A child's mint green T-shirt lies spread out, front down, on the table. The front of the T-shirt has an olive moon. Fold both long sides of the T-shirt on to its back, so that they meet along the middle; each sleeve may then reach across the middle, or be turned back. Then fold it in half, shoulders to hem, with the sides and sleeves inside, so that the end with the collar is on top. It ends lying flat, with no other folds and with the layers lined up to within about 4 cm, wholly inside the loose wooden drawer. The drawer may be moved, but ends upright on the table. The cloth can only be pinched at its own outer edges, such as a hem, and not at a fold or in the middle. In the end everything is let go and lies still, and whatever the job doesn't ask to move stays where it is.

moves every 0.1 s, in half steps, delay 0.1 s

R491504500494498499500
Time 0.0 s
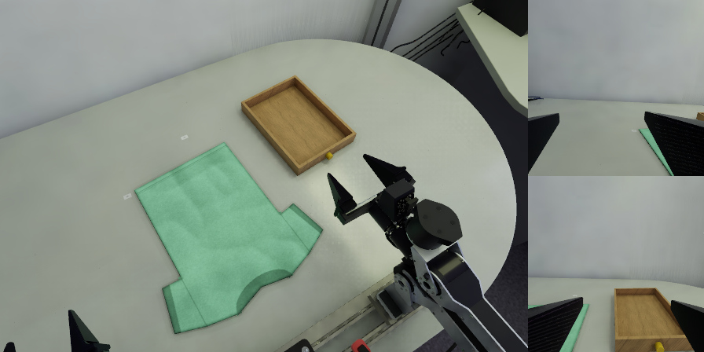C561 R540633333452505588588501548088 L411632261453503588588495547088

R481504501489496496500
R465512501477492492488
R455520502469492489488
R449530501464490486485
R450536499462490485490
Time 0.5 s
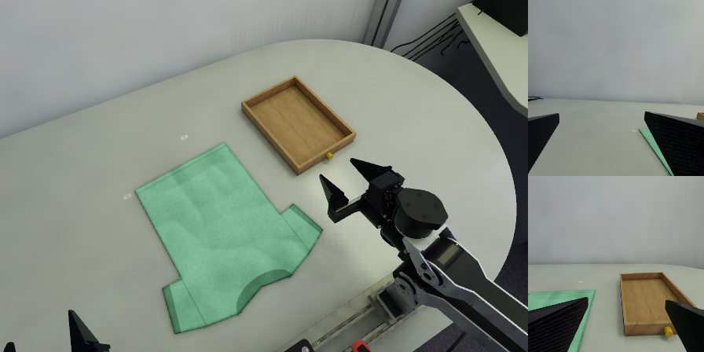C561 R534637333451523584587504550075 L411632261453503588588495547088

R453538501463492484486
R455540502463492484490
R455542502464492482486
R458544501465492480491
R458544501464492479487
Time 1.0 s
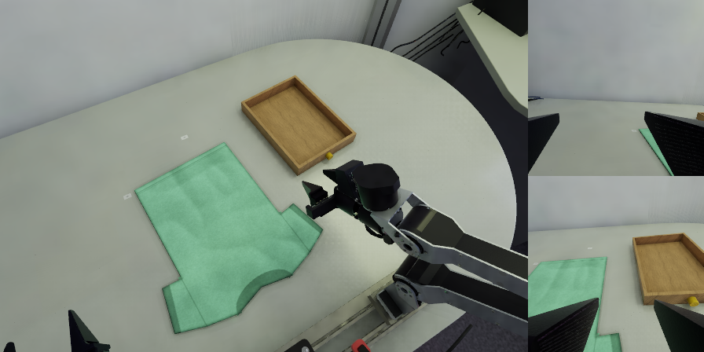C561 R525648333452554569585508553053 L411632261453503588588495547088

R458544501464494479490
R457544503466496478487
R457546503466494478492
R458546501467494477493
R457546503470496476500
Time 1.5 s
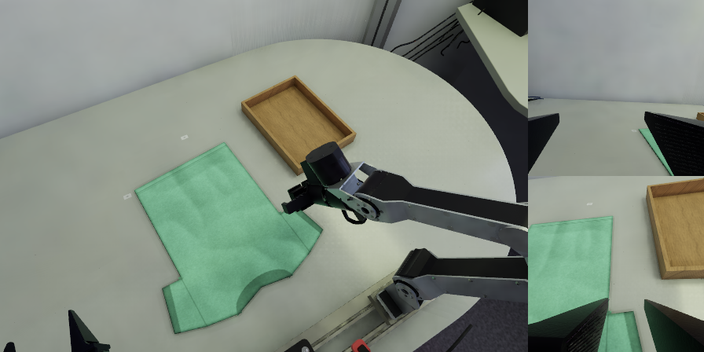C561 R517659333460578549584509553036 L411632261453503588588495547088

R457546503471496474500
R461542503473496478500
R468528503481498485500
R474522501486498488500
R477520501486498488500
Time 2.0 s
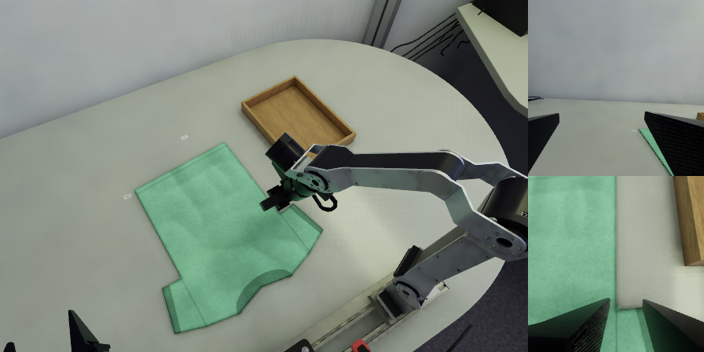C561 R509670333478594527584504553033 L411632261453503588588495547088

R478518502488498489500
R480514503492498491500
R483512502492498493500
R486506501
R487506499497500498500
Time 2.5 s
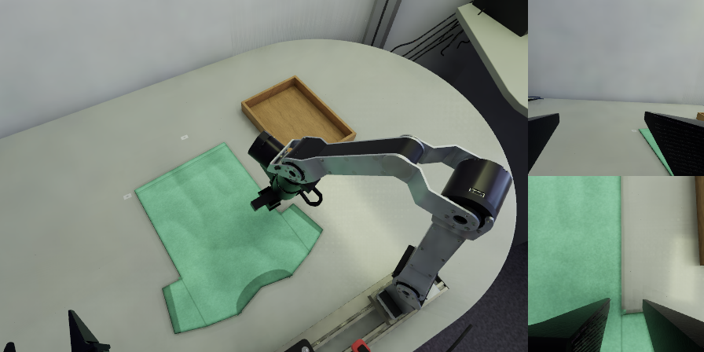C561 R507674334486597519584501554033 L411632261453503588588495547088

R487506499496500495500
R486508501494498494500
R486506501496498495500
R490500501
R491496500
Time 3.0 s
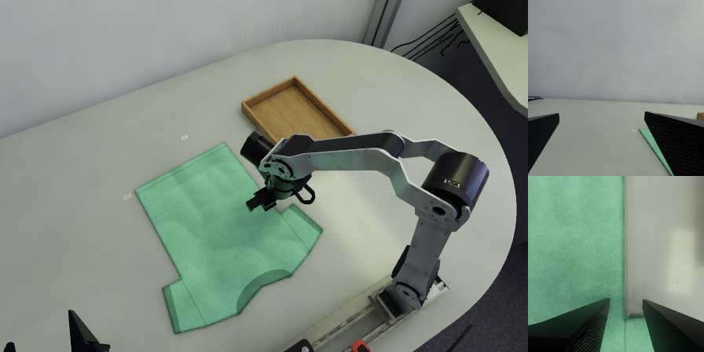C561 R505677334491598515584500554033 L411632261453503588588495547088

R493496501
R493496501
R493496501
R495496501
hold
hold
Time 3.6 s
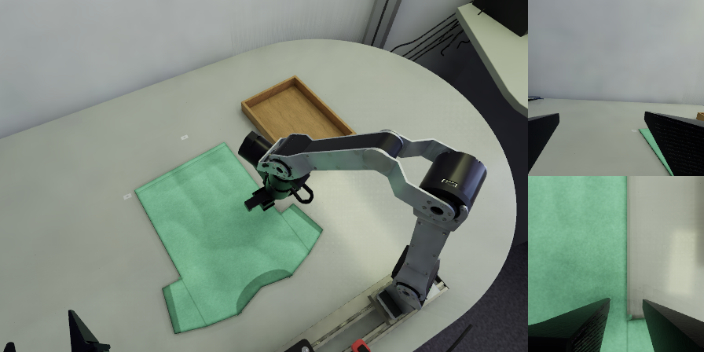C561 R504676334491598515584500554033 L411632261453503588588495547088

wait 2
R494502499
R489504499
R488504498
R487504499
R486504501
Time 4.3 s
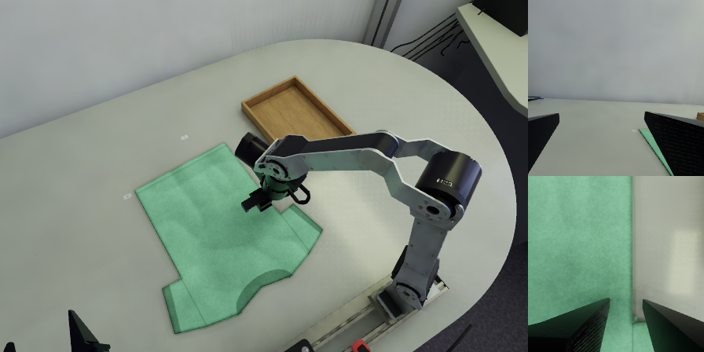C561 R502677333490598515584500554033 L411632261453503588588495547088

R488504500
R493508501
R497514501
R499514502
R502514501
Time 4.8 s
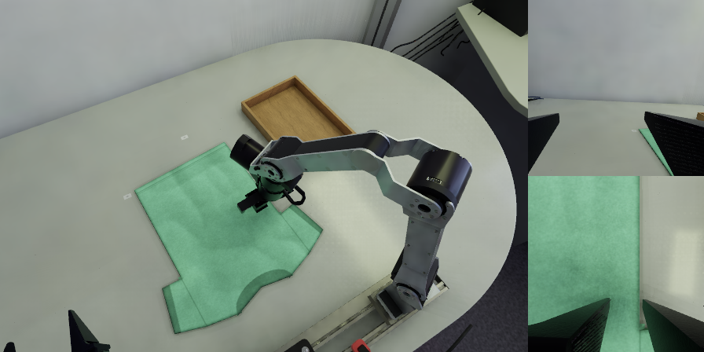C561 R500678333490598515584500555033 L411632261453503588588495547088

R503518499
R504516498
R504518498
R503518499
R504516500
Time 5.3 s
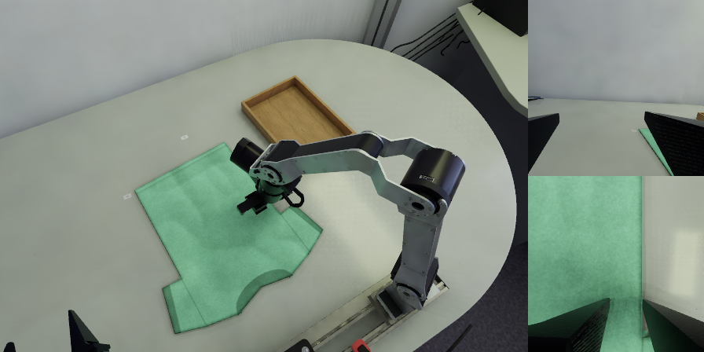C561 R500681333490598515584501555033 L411632261453503588588495547088

R505516499
R504518500
R505518499
R505518499
R500500500
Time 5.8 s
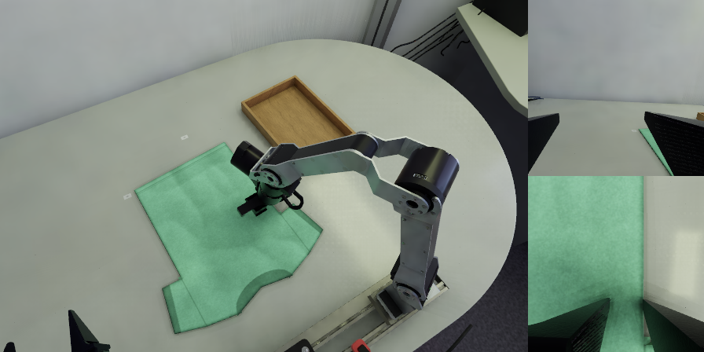C561 R500683333490598515584501555033 L411632261453503588588495547088

R500500500500500500500
hold
hold
hold
R500502500500500500467
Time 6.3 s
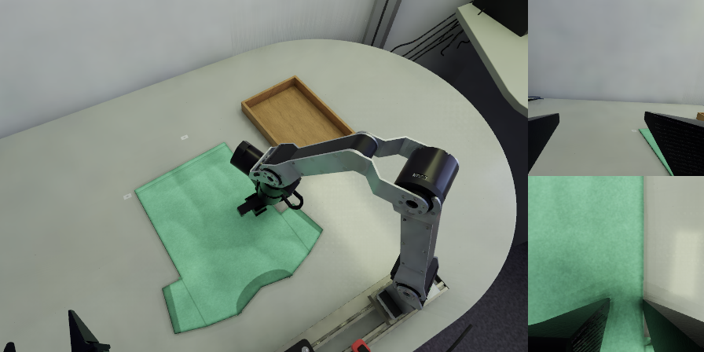C561 R500683334490598515584501554032 L411632261453503588588495547088

R500502500500500500467
R501504498500500500480
R501502498500500500488
R502502497498500499488
R501502498498500499488
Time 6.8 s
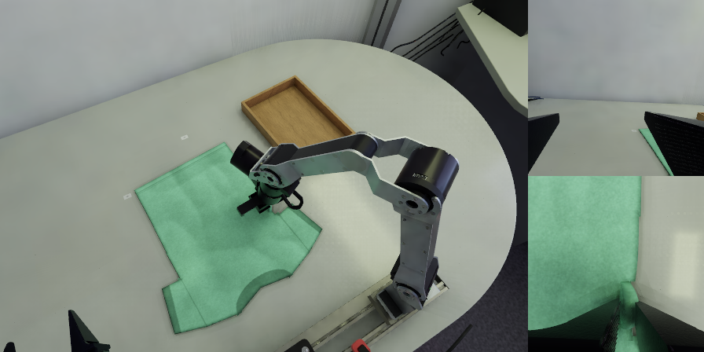C561 R500683334490598516584500554012 L411632261453503588588495547088

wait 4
R495492513500492500490
R486484529498486499490
R471478550500478500490
R459474569503474502490
R460476567505478503490
R456478565505478503490
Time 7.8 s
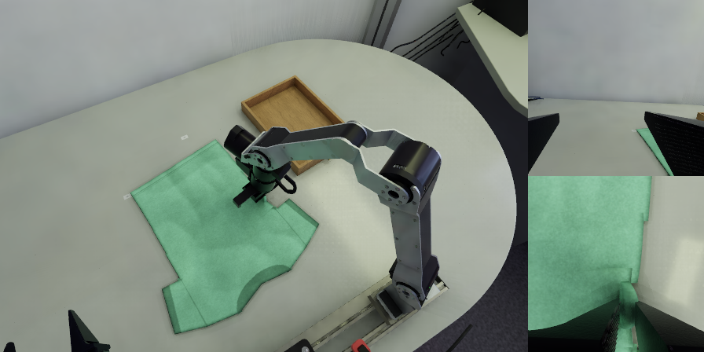C561 R495681341489599511573500568012 L411632261453503588588495547088

R453480566503474502490
R454480564504476505490
R451480562504476505490
R446478559503472502490
R446478554503476502490
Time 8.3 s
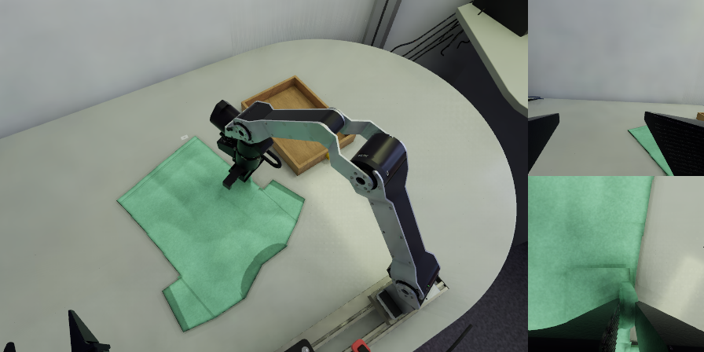C561 R485678353487599507556501583012 L411632261453503588588495547088

R438462545505476503490
R431446537505472503490
R435420505506480506490
R444402473506490506490
R457414450504494505490
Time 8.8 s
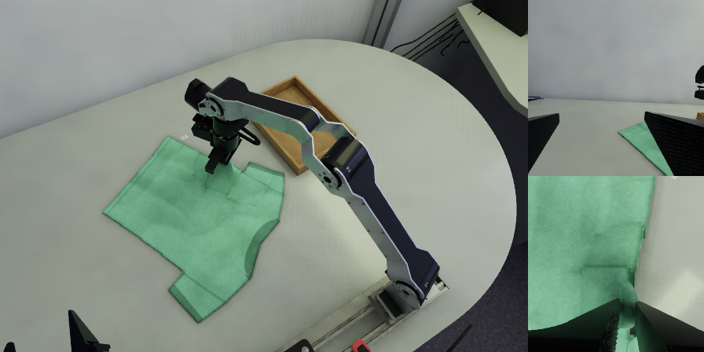C561 R472670357486599504539502592012 L411632261453503588588495547088

R462430449506498506490
R472444445505498503490
R472468440506498501490
R469486437508498502490
R473498439506498501490
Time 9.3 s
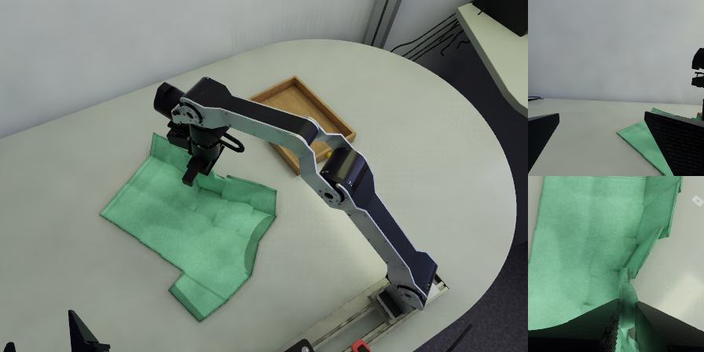C561 R464659343485599505538501592012 L411632261453503588588495547088

R481522448505498499490
R483542461508500498490
R489548466508500498490
R494554478507498499490
R499556490505498499490
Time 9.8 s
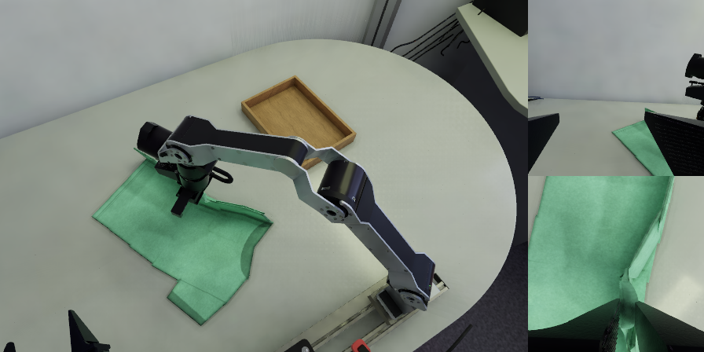C561 R459666332485598509538497593012 L411632261453503588588495547088

R510556494501500494490
R520562493500500488490
R526572492497500485490
R529570489494500483518
R534568485492500482518
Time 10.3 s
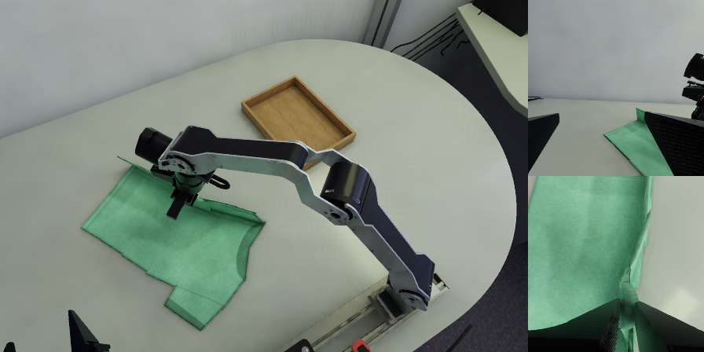C561 R454667333477596517538493592013 L411632261453503588588495547088

R537566484491500479514
R530554483491500483500
R512508491497500494500
R500466500
R493448505
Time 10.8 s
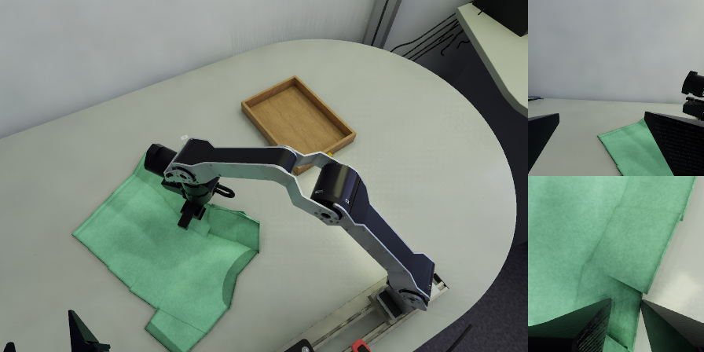C561 R460677331488599511537494593029 L411632261453503588588495547088

R493446505
R493462505
R493476505
R495486504
R498488503
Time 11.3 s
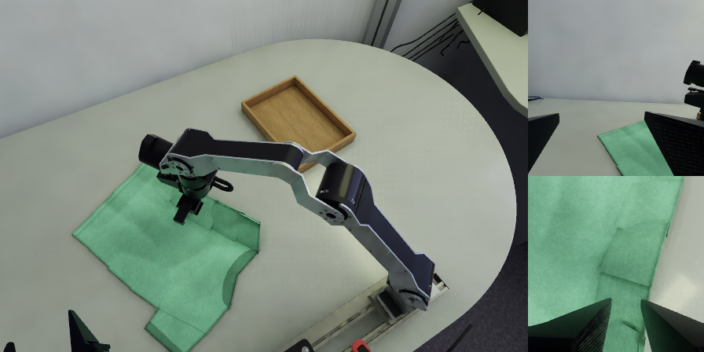C561 R459670331487598512537494593029 L411632261453503588588495547088

R498488503
R498490503
R498492503
R498494503
R499496502
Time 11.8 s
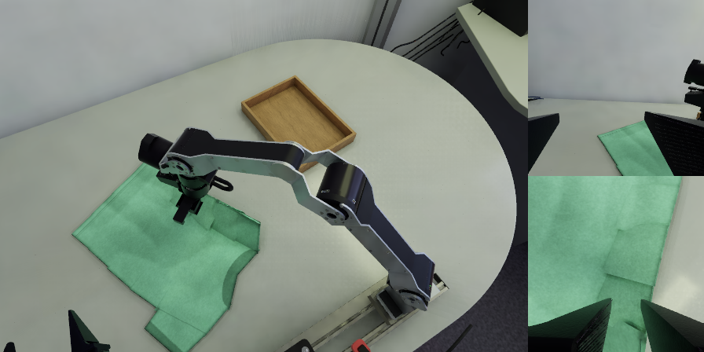C561 R459670331487598512537494593029 L411632261453503588588495547088

hold
hold
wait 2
L506504501497500494500
L512508502496502486500
L526514508493506475487
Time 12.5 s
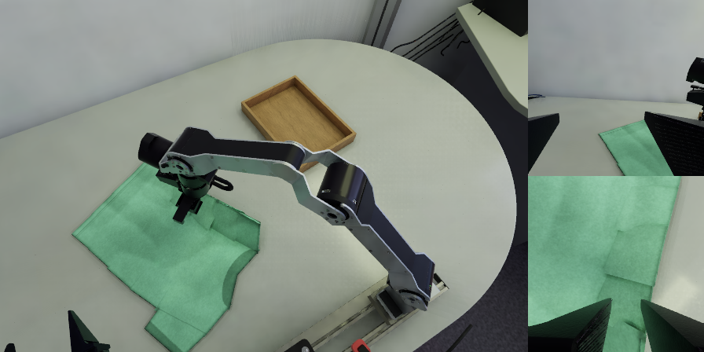C561 R459669331486598513537493592029 L411633261452505588587495548088

L532522509488504468487
L538530510483506465484
L540534511481508464490
L534540508480504466484
L533544507478502467488
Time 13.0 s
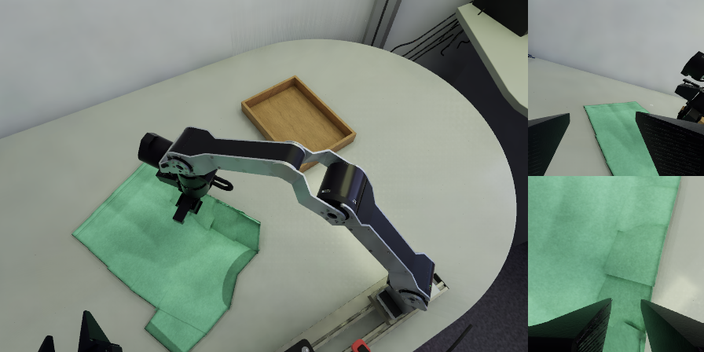C561 R459669331486598513537493592029 L418640263458527587583473548065

L534548508475500467483
L533550507474498469488
L534554508470498472482
L532558504467494472487
R501502503498502499500 L534562505465492476481
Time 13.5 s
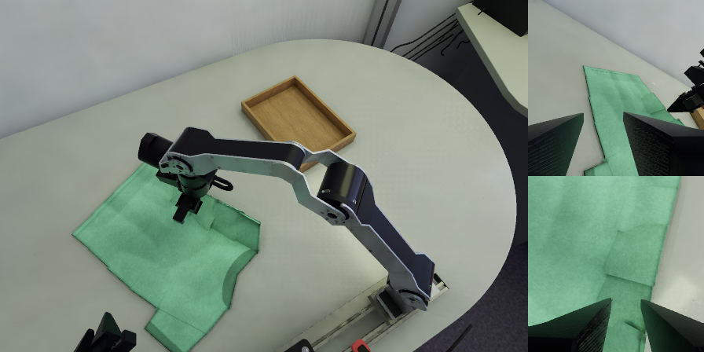C561 R459669331486598513537493592029 L426651264467553578571459557038

R501504503497504501500 L534566505464490479486
R503508506495510501505 L535574504461488484487
R508512509494514503505 L533572503462488490493
R508512509495510501500 L524550502472496496500
R508512507496508500505 L519542504478496502500
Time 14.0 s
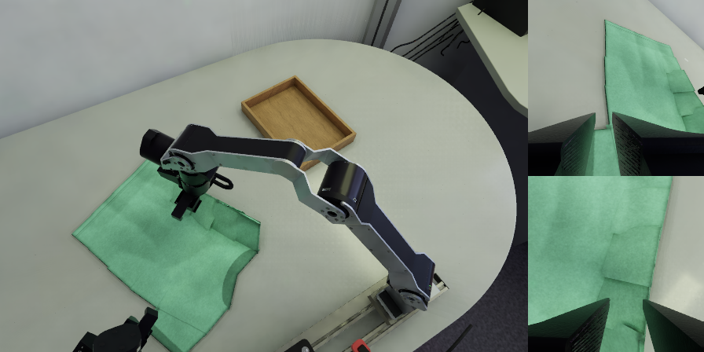C561 R459669332485598512543496590033 L433665265470575559557465574017

R505510503496508500505 L516538504483492502500
R506510506496508500500 L519540504483494502500
R506510506497506501500 L514534503486494501500
R504510505497506501500 L511526504487496502500
R504508500 L506516501492498502500
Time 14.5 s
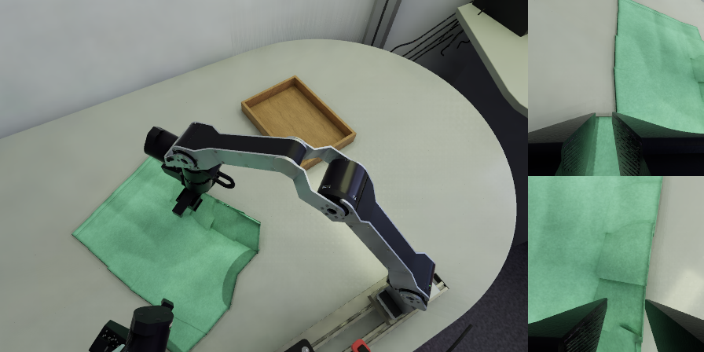C561 R460671334485598511548498588038 L436675265467583545552476582017

R504506500 L505512503495498501500
R503506502 L505512503496496502500
R503506502496504500500 L507514504496496502500
R503506502 L507514504495498501500
R503506502 L507514504495498501500
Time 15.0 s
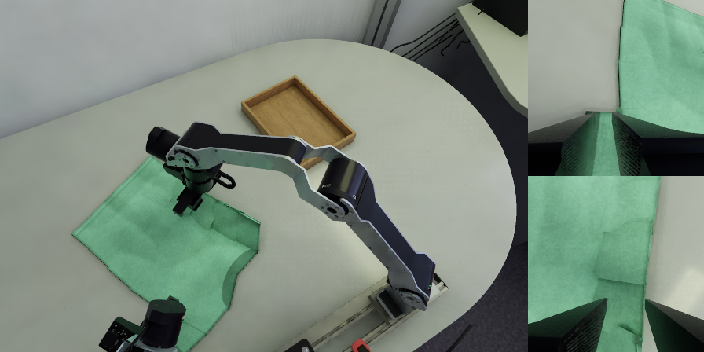C561 R460671334485598509550499587038 L438678265465585540550481584017

R502504501 L505510503
L503504502
hold
hold
hold
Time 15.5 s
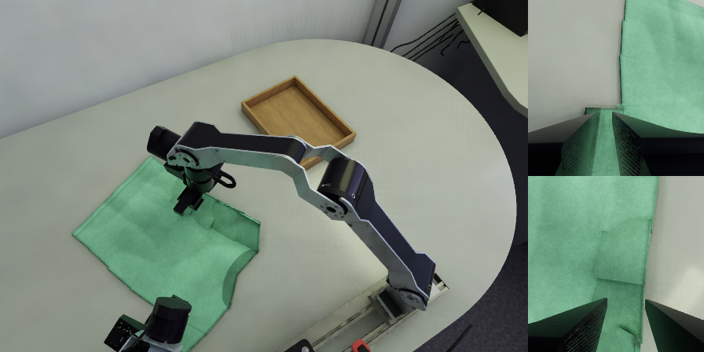C561 R460672334485598509550500586038 L438680265464585538550483585017

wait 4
L502506501
L502512501
L501512498
L502514497
L502518497
L501516494
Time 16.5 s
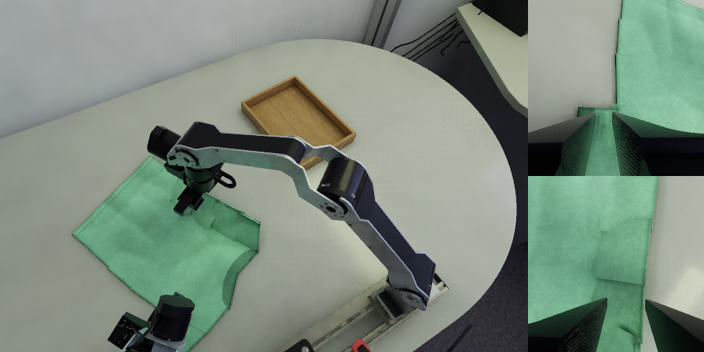C561 R461672334485598509550500586038 L439681267464585540550481585017

L499516493
L501516494
L499514493
L499516493
L500520491
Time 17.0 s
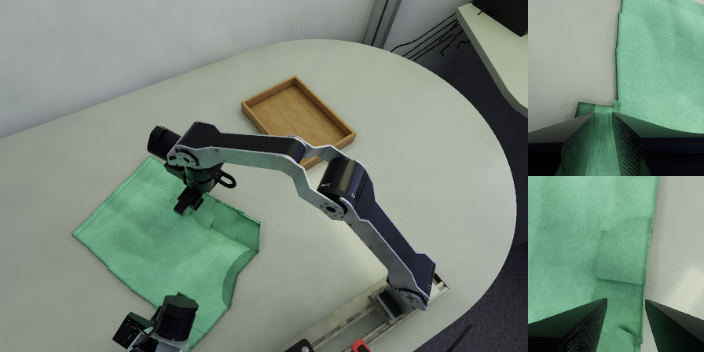C561 R461672334485598509550500586038 L440683267464584540550481585017

L500500500500500500500
L500500500500500500500
L500500500
hold
L499502497
R502504501 L499502497
R502510504 L498502496
R504512505 L498502496
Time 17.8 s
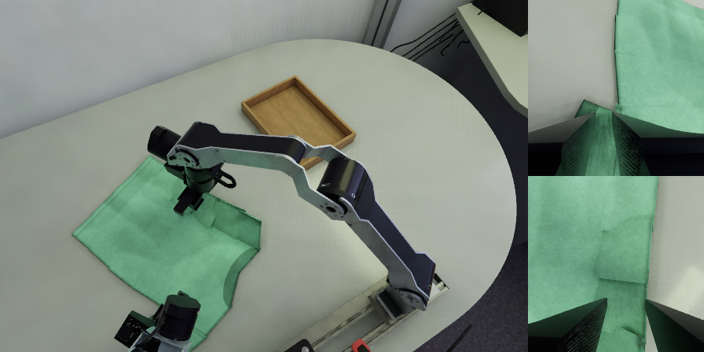C561 R461672334485598509550500586038 L440683268464583542550480584017

R505514503
R505514503
R505512503
R504514505
R504516505
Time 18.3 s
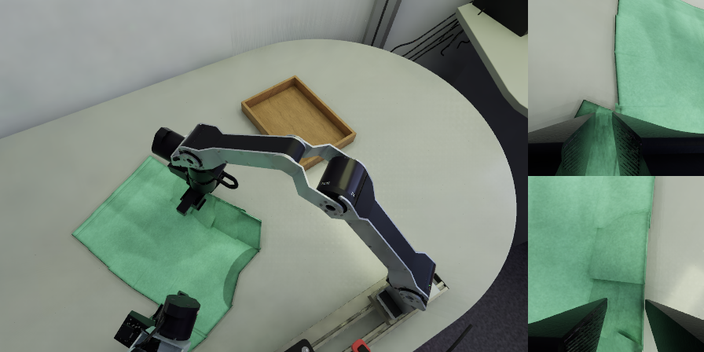C561 R461675335485598509551500586038 L440683268464583542550480584017

R505514503
R505514503
R504514505
R503512502
R505514503
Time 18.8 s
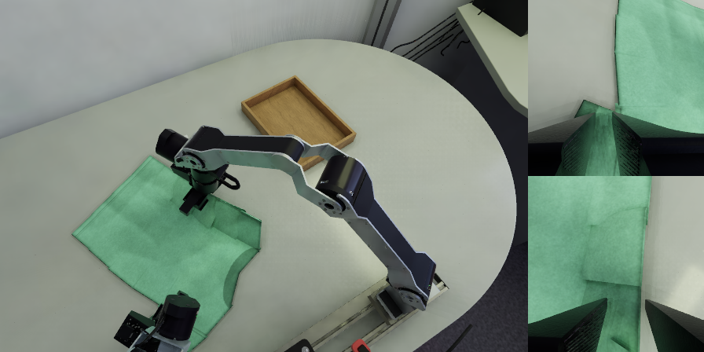C561 R462678337485598509552500586038 L440683268464583542550480584017

R503514502
R504512505
R503514502
R502516501
R503516499
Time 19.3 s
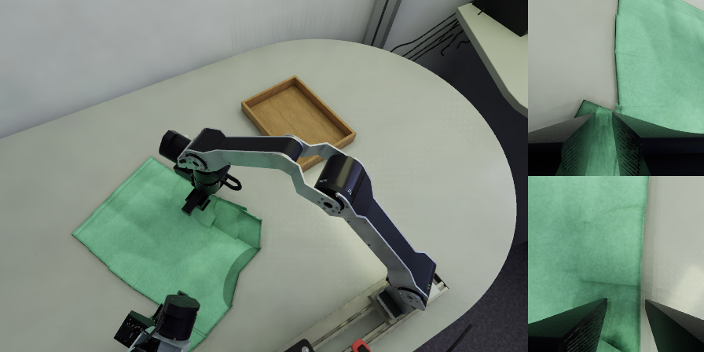C561 R463680337485598509552500586038 L440683268464583542550480584017

R503516499
R503516499
R501514498
R501516498
R501516498
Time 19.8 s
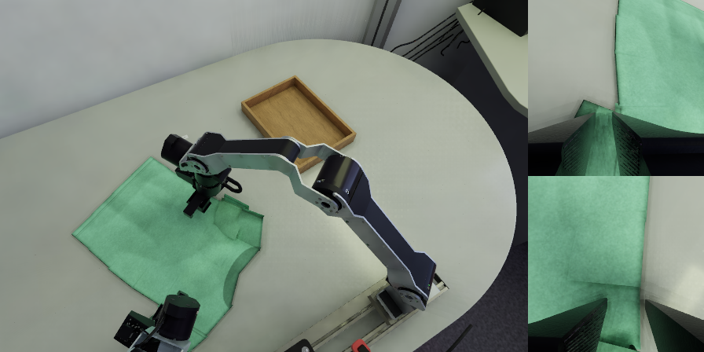C561 R463683337485598509552500586038 L440683268464583542550480584017

R500500500500500500500
hold
hold
hold
hold
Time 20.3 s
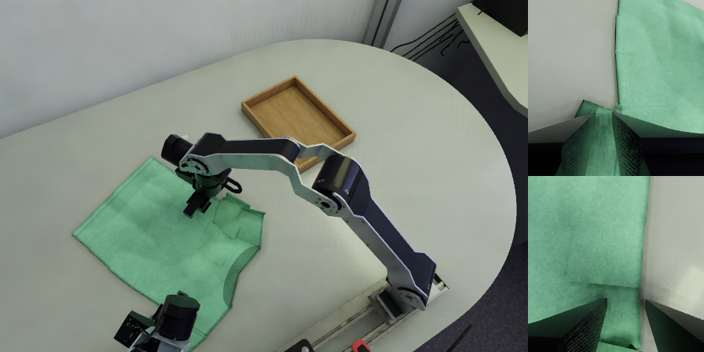C561 R463683337484598509552500586038 L440683268464583542550480584017

hold
R501500503
R502498504
R505498507500500500492
R507500511500500500492
R506500510500500500465
R503500506501500498468
R500500500501498498482
R499500497500498500488
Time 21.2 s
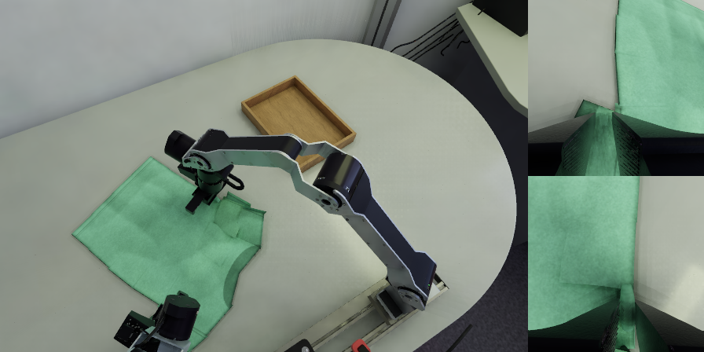C561 R464683339484598509553501585012 L440683268464583542550480584017

R499500497500498500488
R499500497500498500488
hold
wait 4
R501482498
R499462497
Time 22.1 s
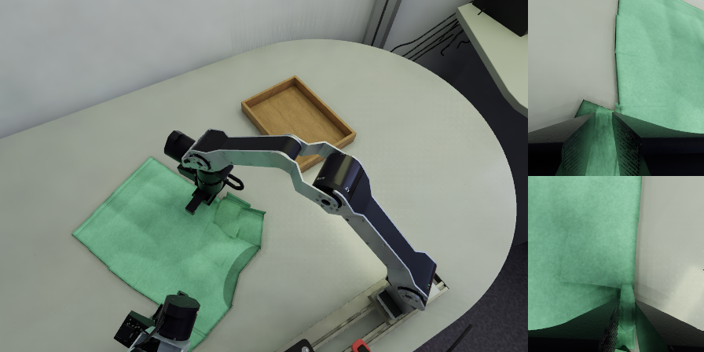C561 R464683339485598508552501586012 L440683268464583542550480584017

R490428485
R477398480503498502490
R462388462504500505490
R455394449503502506490
R455422442
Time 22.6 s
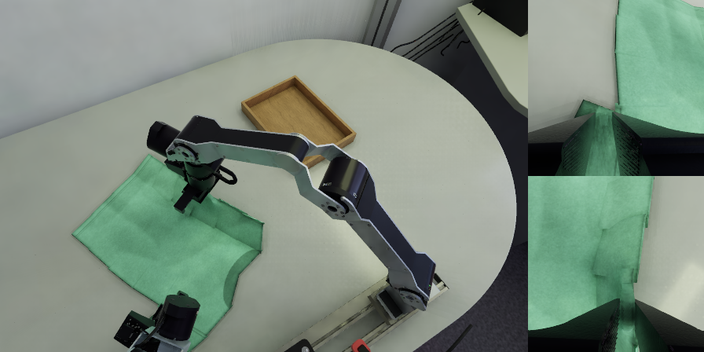C561 R462669334487599508551500586012 L440683268464583542550480584017

R457446443
R461462448
R461488443502500501490
R460510441503500499490
R464520445
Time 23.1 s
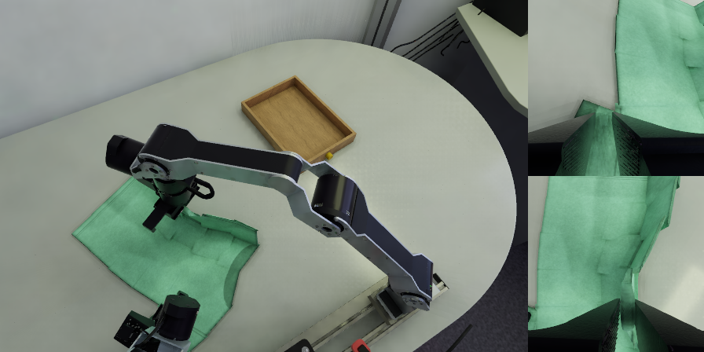C561 R452657318485598509551500586012 L440683268464583542550480584017

R472538456504500498490
R477548468505502499490
R482550471505502499490
R490536478
R492532482
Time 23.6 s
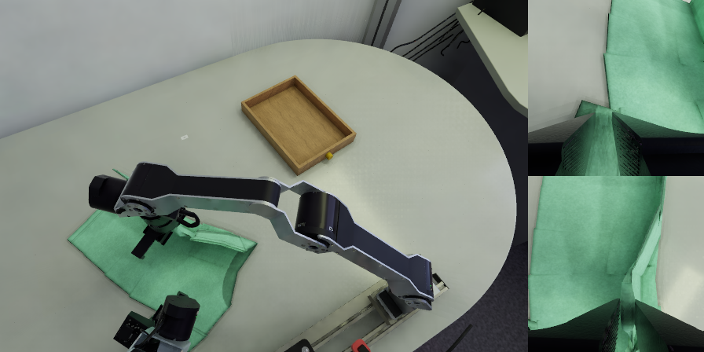C561 R447665311487598515551494586012 L440683268464583541550480584017

R494532487
R503538495499502497490
R509544496499502493490
R511548493498502492490
R512552491496502491490
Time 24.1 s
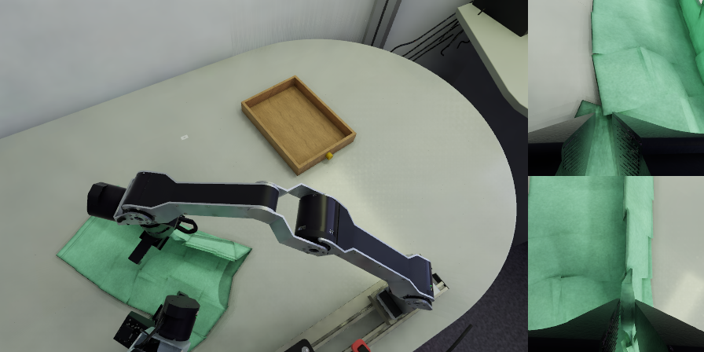C561 R444667310483597517551494586012 L440683268464583542550480584017

R517556491495502488490
R518562492496502486490
R520564493496502486490
R521566491494502487490
R522562490492502486490
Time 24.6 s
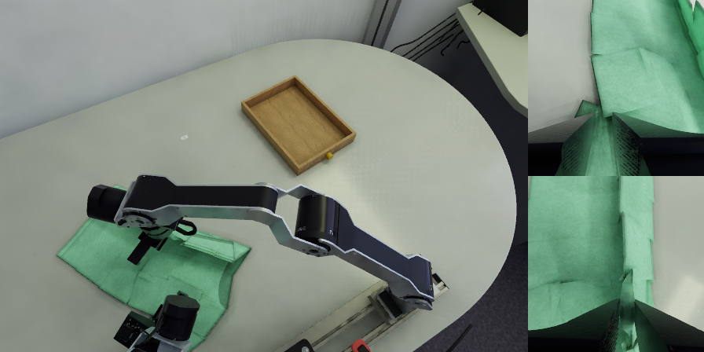C561 R442668310481596519551493586012 L440683268464583542550480584017

R525560489493502484490
R522554490493502484490
R522550490492502486490
R518544492493502489490
R517538494494502490490
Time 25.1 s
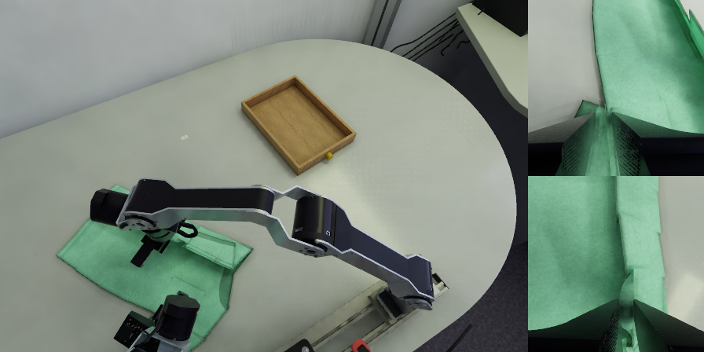C561 R443671310484597517550493586012 L440683268464583542550480584017

R515536495496502491490
R515534495496502491490
R515534495496502491490
R515534495495502493490
R515532495495502493490
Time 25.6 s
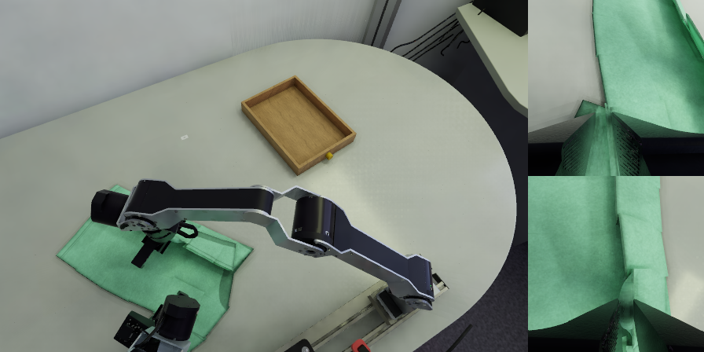C561 R444672310484597517550493586012 L440683268464583542550480584017

R515532495496502491490
R514530496495502493490
R514530496495502493490
R512530495495502493490
R513528494495502493490
R513528494495502493490
R512528495495502493518 L500500500500500500483
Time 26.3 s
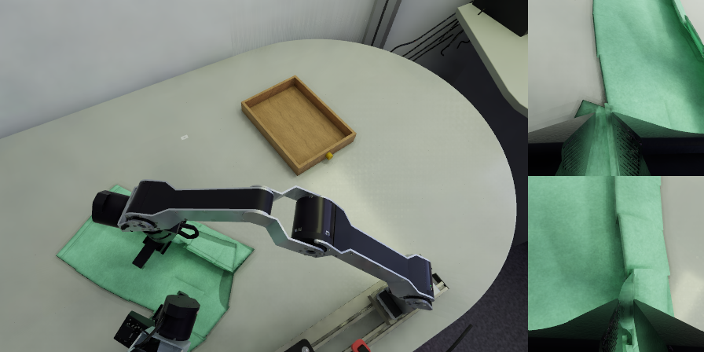C561 R444672310485597517550493586012 L440683268464583542550480584017

R512528495495502493518 L500500500500500500483
R511522497497502494514 L500498500500500500495
R502498501
R497470505 L496490502496500500507
R500454509 L495484501490498497507
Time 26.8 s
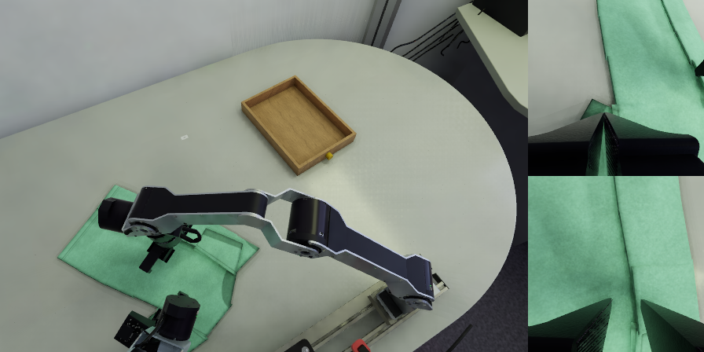C561 R447678308490599514550492586029 L440684268464584541550480584000

R515450530501506503500 L491472508484498491513
R530452549499510502500 L487462515479498488511
R529464546499508502500 L486464520486494492506
R535480548500508500500 L483468522489494491511
R541488549498508499500 L481474517485498489511
